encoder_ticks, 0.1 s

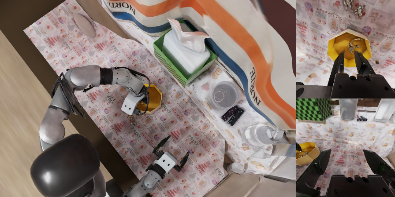R joints -3 -4 2 -39 2 40 11, 304 -125 122, 94 21 -28, 21 -98 0, 82. L joints -88 51 -89 24 13 -34 -54, 315 102 55, 8 -18 -98, -33 92 -19, 24. Camera 214 -62 1072, 11 15 -98, 80 -60 0
2016,2000,2067,1602,2070,2506,2177,82,1042,2632,1039,2318,2194,1666,1433,24

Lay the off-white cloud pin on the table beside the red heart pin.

2016,2000,2067,1602,2070,2506,2177,82,1045,2610,1033,2390,2225,1600,1473,23
